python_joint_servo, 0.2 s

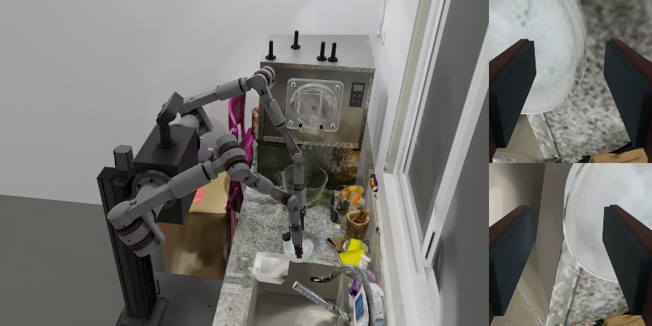R joints 27 108 -55 -79 -33 -31 45, 574 -37 285, 11 22 -97, -21 96 19, 38. L joints 154 -97 -100 -85 -25 -25 24, 574 91 285, 10 -30 -95, 21 94 -27, 38. Torso joints 601. Base. Head 3 41. Camera 568 -1390 1631, -13 81 -56, 99 16 0
right.servo_j([0.466, 1.876, -0.952, -1.374, -0.581, -0.537, 0.793])
right.gripper.move(0.038)
left.servo_j([2.682, -1.686, -1.740, -1.479, -0.440, -0.430, 0.420])
left.gripper.move(0.038)
torso.move(0.601)
base.move(0.000, 0.000, 0.000)
head.move(0.048, 0.720)

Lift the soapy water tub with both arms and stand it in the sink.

right.servo_j([0.451, 1.879, -0.955, -1.363, -0.585, -0.535, 0.794])
right.gripper.move(0.039)
left.servo_j([2.698, -1.691, -1.740, -1.466, -0.442, -0.426, 0.420])
left.gripper.move(0.039)
